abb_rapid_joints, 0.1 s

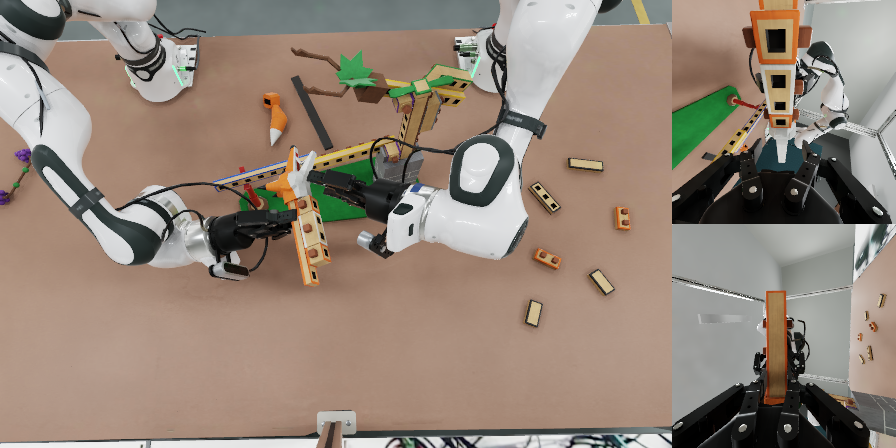R joints -17 52 46 -96 91 106 -52, 597 -54 344, -4 92 38, -6 38 -92, 31. L joints -25 36 -3 -75 -69 96 7, 537 -6 370, -44 -84 -32, 5 -38 92, 67. Camera 867 30 1046, -34 -1 -94, 2 100 -2
T_ROB_R: MoveAbsJ [-17.3,51.9,46.5,-96.2,91.2,106.1,-51.8], vmax, fine, tool0;
T_ROB_R: g_MoveTo 31.5;
T_ROB_L: MoveAbsJ [-24.7,35.9,-2.5,-75.3,-69.3,95.9,7.4], vmax, fine, tool0;
T_ROB_L: g_MoveTo 67.3;

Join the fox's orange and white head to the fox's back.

T_ROB_R: g_MoveTo 0.0;
T_ROB_L: MoveAbsJ [-27.1,37.4,-2.5,-74.2,-69.5,99.0,6.3], vmax, fine, tool0;
T_ROB_L: g_MoveTo 66.9;
